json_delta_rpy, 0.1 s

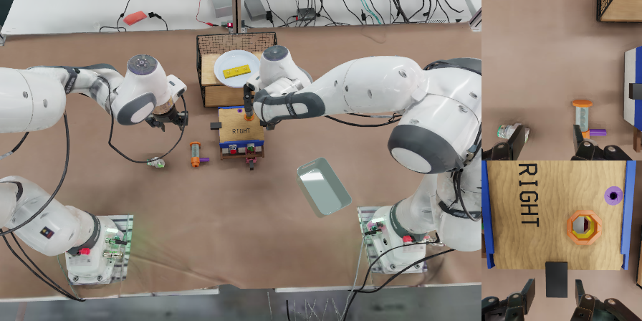R 393 -107 106, 2 -3 -100, 100 2 2, 49. L 342 245 170, 9 3 -100, 5 -100 -2, 54. Camera -185 17 1055, 40 -1 -91, -4 -100 -1

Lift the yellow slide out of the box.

{"right": {"rotation": {"roll": 0.2, "pitch": 0.1, "yaw": 0.0}, "grip": 0.58}, "left": {"position": {"x": 0.0, "y": 3.7, "z": 5.8}, "rotation": {"roll": 0.1, "pitch": 0.1, "yaw": 0.1}, "grip": 0.64}}
